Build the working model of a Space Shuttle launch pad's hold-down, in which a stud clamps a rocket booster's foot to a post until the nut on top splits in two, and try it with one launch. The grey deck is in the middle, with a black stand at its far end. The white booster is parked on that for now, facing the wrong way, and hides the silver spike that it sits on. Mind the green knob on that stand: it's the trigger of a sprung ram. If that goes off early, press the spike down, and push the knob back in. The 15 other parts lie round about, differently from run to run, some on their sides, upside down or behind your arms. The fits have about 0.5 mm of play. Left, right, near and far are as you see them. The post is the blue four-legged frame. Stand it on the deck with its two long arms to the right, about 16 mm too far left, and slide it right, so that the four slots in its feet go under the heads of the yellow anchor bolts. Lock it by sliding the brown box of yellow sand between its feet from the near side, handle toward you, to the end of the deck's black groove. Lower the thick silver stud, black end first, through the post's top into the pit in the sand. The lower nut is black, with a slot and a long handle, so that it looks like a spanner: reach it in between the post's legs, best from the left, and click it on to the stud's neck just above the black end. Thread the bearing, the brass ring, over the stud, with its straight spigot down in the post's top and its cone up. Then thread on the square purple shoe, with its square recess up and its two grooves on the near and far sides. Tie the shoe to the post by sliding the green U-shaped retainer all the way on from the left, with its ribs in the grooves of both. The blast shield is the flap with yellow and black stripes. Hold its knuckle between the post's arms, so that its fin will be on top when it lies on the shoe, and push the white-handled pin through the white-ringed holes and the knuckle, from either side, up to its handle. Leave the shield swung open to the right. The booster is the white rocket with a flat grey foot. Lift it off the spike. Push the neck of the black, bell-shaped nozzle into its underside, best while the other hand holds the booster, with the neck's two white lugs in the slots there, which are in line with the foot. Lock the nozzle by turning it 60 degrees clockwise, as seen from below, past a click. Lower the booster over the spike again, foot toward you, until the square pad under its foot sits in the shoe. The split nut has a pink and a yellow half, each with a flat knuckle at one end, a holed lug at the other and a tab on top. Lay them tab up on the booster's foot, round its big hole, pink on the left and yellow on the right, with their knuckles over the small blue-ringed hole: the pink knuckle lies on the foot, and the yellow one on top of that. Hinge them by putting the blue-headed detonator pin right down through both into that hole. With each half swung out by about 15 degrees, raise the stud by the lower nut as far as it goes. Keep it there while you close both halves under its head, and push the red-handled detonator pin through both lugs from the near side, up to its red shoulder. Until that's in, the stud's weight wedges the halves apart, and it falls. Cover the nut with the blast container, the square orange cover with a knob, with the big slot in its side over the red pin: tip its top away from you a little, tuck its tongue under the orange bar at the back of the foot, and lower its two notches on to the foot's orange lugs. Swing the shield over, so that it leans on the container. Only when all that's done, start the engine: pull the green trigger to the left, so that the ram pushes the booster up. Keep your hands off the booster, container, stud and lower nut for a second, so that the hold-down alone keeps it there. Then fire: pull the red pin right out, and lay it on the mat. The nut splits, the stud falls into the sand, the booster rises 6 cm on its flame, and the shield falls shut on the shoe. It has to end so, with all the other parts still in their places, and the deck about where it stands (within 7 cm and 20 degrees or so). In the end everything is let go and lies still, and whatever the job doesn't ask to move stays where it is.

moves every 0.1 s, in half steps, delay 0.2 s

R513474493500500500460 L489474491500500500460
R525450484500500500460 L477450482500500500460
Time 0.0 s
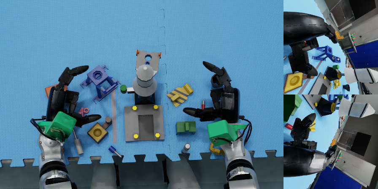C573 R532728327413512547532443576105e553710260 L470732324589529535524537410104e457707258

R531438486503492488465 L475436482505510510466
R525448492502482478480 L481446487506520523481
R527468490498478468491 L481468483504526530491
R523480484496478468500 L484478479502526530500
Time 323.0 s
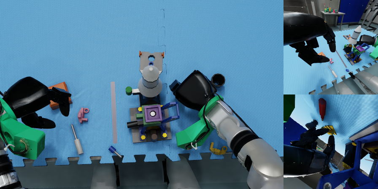C573 R530751330509592539413488547017e561698270 L453713303534593484427515434025e438694253

R501512508500498498505
R506506506
R506502502
hold
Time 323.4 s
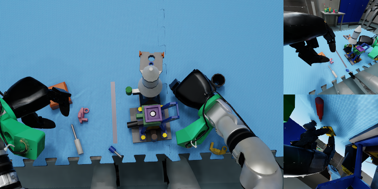C573 R530753331509592539413488547017e558698271 L453713303534593484427515434025e438694253

hold
hold
R502500502500500498480
R502500502500500500480
R502500502500500500491
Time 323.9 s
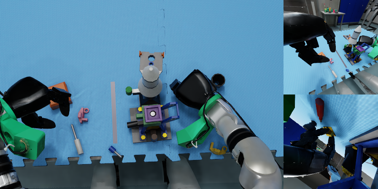C573 R531753331509592539412489547015e557698271 L453713303534593484427515434025e438694253

R500500500500500500492
R498500500500500500493
R498500500500500500493
hold
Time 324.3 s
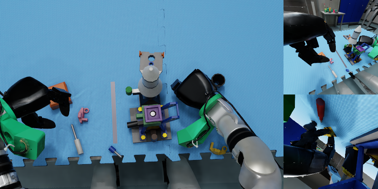C573 R531753331509592539412489547011e557698272 L453713303534593484427515434025e438694253

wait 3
R500484500
R500470500
R492458497
R488456497
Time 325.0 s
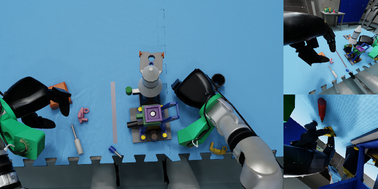C573 R532752331510592539412490547011e558698271 L453713303534593484427515434025e438694253

R494468500
R490484499
R496494502
R502496502
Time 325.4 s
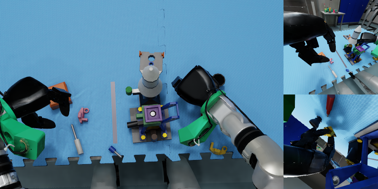C573 R531746331510591539412490546011e563695271 L453713303534593484427515434025e438694253

R500496502
R500496502
R500496502
R500496502
R500496502
R500496502
R500496502
R500496502
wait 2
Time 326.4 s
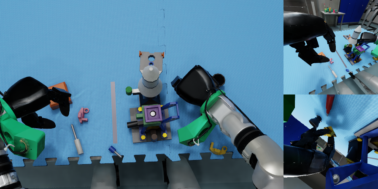C573 R531746331510591539412490547011e563695271 L453713303534593484427515434025e438694253

hold
hold
R506492494493504514493 L502516494507500513495
R511484487484506527493 L507534486514500527495
R513476483479508537493 L509544483521504536500
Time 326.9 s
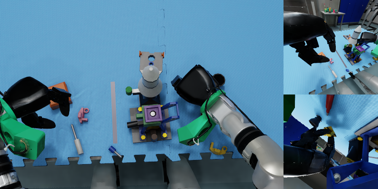C573 R531745331509592539413489547011e564695271 L453714303534593484427515434025e438695253

R507472482479508541493 L511540487525510538500
R507472482479508543493 L509540489528516534500
R507472484479508541493 L511542487528522534500
R507472484477508542493 L509544485526526530500
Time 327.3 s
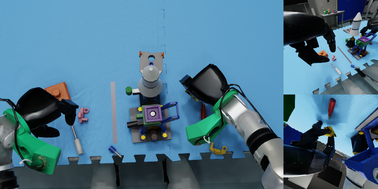C573 R534742328493596527419478554011e568693269 L455722300515599494423508437025e438699246

R511472485477510540493 L511544483522530528500
R513472483477510540493 L509546483518534523500
R513470483479510541493 L509546481516536521500
R511470485479510543493 L510548479513540517500
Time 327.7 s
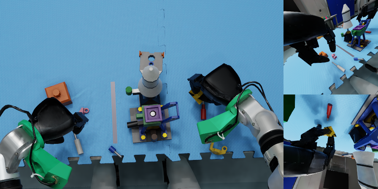C573 R536738325471595515428468562011e571693267 L457729297498600507413502451025e438701243

R513470485479510543493 L508548479507542513500
R515472485479510541493 L508548479503544510500
R515470483479510541493 L508550477497544508500
R515470485479510541493 L508554473492544505500
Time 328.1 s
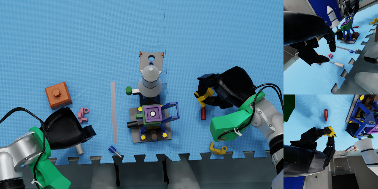C573 R538734322450587505441462571011e573693265 L459736295493598518404498473025e440702243

R515468485479512543493 L506554472488544503500
R517468485479512541493 L504558478488534503500e494476528
R515472483479510541493 L499558488490522503500e498478526
R515468485481510541493 L497546492494510504500
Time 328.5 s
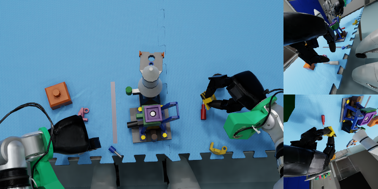C573 R541730319432573498455461580011e574694262 L461743292497598518400497499025e440701248

R515470485479510541493 L498526494
R515470485479510541493 L498512494
R515470487479510541493 L498506498
R517470485479512541493 L498504498e492486503
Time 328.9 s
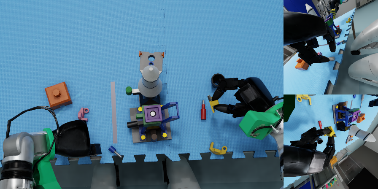C573 R543725316417555494469463588011e575696259 L461749291497599515400496506025e440698251

R517470483479510541493 L498504498e492486503
R517472483479510539493
R515472485479510539493 L506504498
R511480491486508525493
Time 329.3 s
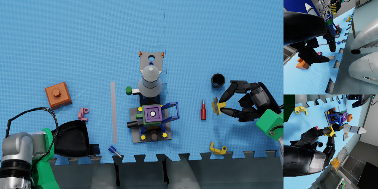C573 R546721313406532493483470594011e577697255 L460749291496599516400494506025e439696251

R509480493488506523493
R509484491488506523493
R511484489486506523493
R509488493491504515493
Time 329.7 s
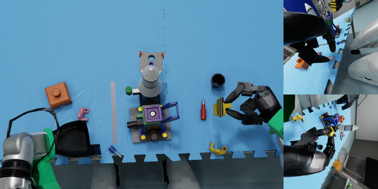C573 R548718311401515496492476597011e579697251 L461749291496599515400495506025e439696251

R507490492491504515493
R509490493491504517493
R511488489489504519493
R511488491489504517493
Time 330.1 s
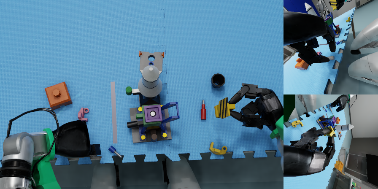C573 R549716310400504498497482598011e580697249 L461749291496599515400495506025e439696251

R507492492493504512493 Le494490502
R502496496498502506493 Le494490502
hold
L500504496
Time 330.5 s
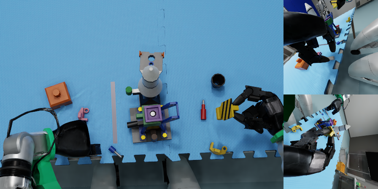C573 R550714309400495500501487599011e581696247 L461749291496599515400495506025e438696251

hold
R504502498
hold
hold
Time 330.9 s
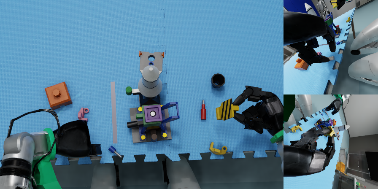C573 R550714309400494500501487599011e581697247 L461749291496599515400495506025e438695252

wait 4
L498508502
L498516504
L496522504498502500500
L496522502
L496520502
